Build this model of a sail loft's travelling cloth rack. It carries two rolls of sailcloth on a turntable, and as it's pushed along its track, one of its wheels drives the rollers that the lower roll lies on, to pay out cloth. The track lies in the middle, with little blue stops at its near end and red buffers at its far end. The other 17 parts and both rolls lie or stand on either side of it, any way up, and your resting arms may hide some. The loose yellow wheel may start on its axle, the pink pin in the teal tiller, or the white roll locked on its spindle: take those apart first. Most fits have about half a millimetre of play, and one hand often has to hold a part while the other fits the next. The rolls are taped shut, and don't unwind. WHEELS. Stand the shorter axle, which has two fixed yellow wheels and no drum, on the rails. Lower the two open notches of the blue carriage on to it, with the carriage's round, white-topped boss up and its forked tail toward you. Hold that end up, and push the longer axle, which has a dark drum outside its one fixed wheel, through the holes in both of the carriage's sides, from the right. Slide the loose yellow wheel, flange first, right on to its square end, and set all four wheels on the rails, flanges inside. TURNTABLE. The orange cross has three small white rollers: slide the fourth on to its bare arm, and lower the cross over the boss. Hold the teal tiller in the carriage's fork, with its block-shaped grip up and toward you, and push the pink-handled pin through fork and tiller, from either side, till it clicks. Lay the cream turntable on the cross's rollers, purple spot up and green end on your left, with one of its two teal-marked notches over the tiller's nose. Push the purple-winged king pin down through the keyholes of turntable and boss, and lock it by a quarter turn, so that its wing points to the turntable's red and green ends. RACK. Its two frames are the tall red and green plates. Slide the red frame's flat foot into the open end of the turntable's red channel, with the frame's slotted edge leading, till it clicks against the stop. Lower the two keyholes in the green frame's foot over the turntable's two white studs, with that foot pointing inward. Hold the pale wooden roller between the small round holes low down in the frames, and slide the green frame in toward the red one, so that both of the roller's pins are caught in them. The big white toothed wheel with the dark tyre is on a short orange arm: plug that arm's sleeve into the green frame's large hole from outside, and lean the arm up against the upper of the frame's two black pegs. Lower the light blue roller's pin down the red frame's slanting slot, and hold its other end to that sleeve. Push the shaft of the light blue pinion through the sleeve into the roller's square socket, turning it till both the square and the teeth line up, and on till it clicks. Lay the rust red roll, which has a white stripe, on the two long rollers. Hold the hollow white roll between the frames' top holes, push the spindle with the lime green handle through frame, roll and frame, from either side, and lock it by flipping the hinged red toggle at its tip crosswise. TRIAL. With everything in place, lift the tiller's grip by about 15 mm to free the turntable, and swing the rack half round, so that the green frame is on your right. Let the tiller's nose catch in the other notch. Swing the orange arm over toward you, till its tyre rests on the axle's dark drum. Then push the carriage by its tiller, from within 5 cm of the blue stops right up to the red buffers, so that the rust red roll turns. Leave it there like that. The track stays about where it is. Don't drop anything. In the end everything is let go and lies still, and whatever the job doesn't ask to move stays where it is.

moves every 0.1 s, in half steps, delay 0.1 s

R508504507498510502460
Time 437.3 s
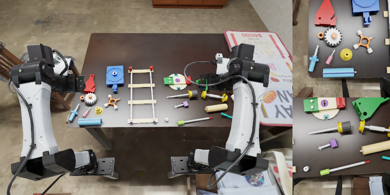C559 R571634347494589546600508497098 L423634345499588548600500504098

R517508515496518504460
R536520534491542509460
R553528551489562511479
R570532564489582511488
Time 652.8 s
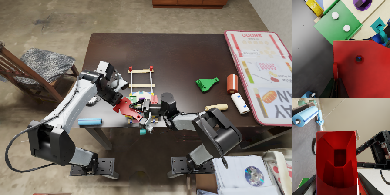C559 R481670335403518513483402510042 L468668345529594516576487437003

R487494519498510502500
R491494519498510502500
R497492518498510502500
R499492516500510502500
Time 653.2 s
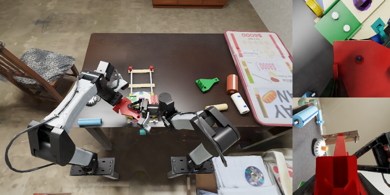C559 R479670336403519514483402510042 L468668345529594516576487437003

R501492516500508502500
R501492514498508502500
R501494512500506502500
R501494510
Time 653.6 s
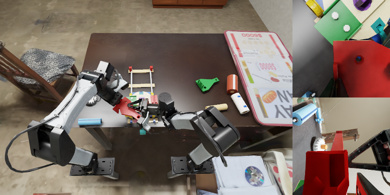C559 R479669337403518516483402511042 L468668345529594516576487437003

R500496506
hold
hold
hold
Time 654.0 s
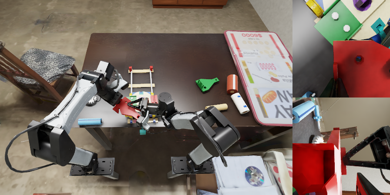C559 R479669338403518517484402511042 L468668345529594516576487437003

R500502500500500500460
R500502500500500500460
R500502500500500500480
R502502500500500500493
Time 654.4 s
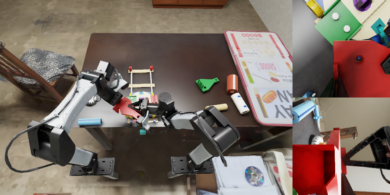C559 R479669338403518517484402511008 L468668345529594516576487437003

R502502500500500500493
R500502500500500500493
hold
hold
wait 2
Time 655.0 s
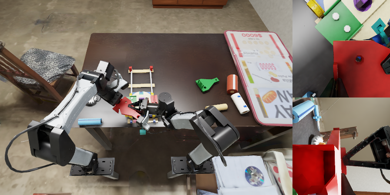C559 R479669338403517517484402511008 L468668345529594516576488437003

L500502500500500500525
L500502500500500500525
L500502500500500500518
hold
hold
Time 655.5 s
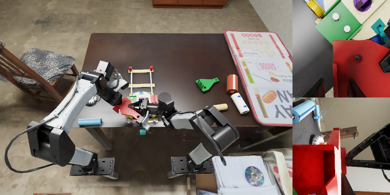C559 R479669338403518517484402511008 L468668345529594517576488437027

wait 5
L494490498
L490478497
R498494506488506501493 L486462493498498500500
R497490512476510500493 L483452489
R496480524452520501493 L485454489492488499500
R492470533434528500493 L490460493488480497500
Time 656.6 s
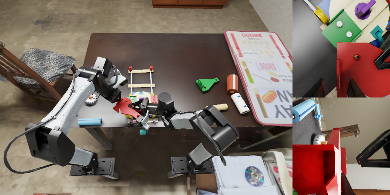C559 R479670339404520519484404521008 L468660347530593521577490438027

R494458534422536503493 L503470510479460489500
R498462532414540502493 L514478527473440484500
R506472526408544502493 L523490545467424478500
R511480521406546502493 L527498550460416474500
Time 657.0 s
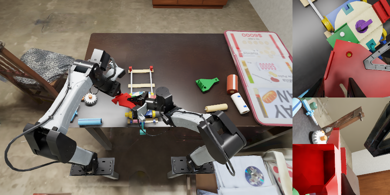C559 R478662345408526529493416554008 L469653353532592525588482456027

R519480515406550504493 L529500552460412470500
R525476510406552504493 L531498552460410470500
R532470504410556508493 L531500552460410469500
R538466500412560508493 L534500556460408469500
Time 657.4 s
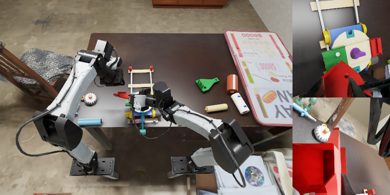C559 R480658348415538537512446583008 L473650364534590527594465499027

R547468489414562509493 L536506556458410467500
R555468482417564511493 L538510556456412465500
R564466474421568513493 L545526547452416465500
R570464469423572513493 L553540541448420465500
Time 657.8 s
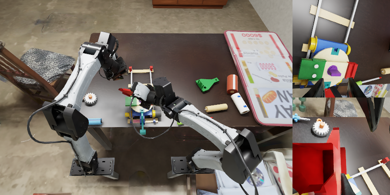C559 R487652347425549544541482589008 L477648374538588529577453543027

R578466463427574513493 L567570520436430466500
R586470458431576512493 L579594507428436467500
R586500460434580504493 L586614491422444469500
R582524465436582498493 L589622482420446471500
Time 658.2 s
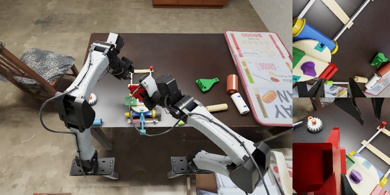C559 R497646342438560551570512571008 L486658376544588516550461577027

R575558475441582484493 L582620473420452477500
R573580483444584474493 L576620465419454481500
R572586491454582465493 L558600468433464488500
R574584491463580460493 L542580469445472491500
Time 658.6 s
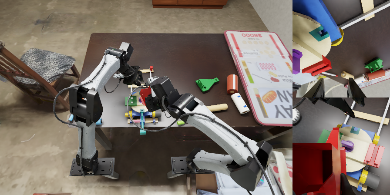C559 R505656339463579550591521536008 L497673373552585498528485595027

R566564496480564465493 L524554474464482496500
R556548502490550471493 L515542481474490500500
R543532507497534480493 L509540481480496501500
R533528510499522486493 L507540482482498501500
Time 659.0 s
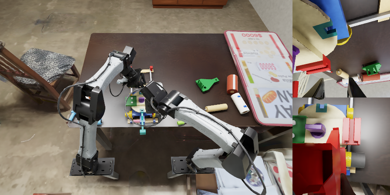C559 R511665340486587548599511509008 L499674372555583494521493597027

R526518504499512488493 L505540482482500503500
R522516503499508488493 L505540482482500503500
R520516499499506488493 L503538484484500503500
R520516499497504488493 L501526486488500503500
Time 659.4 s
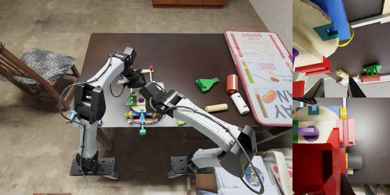C559 R511666340488586549599510506008 L500678371555583491521497598027

R520516499497504490493 L499512490494500502500
R518516497497504490493 L500500496
R518516497497504490493 L498498496
R516514497497502490493
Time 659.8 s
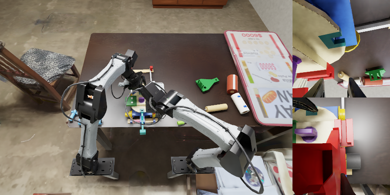C559 R512667340490586550600509505008 L501680370555583489521499598027

R512510495498502494493
R508506495
R506502496
R504500498
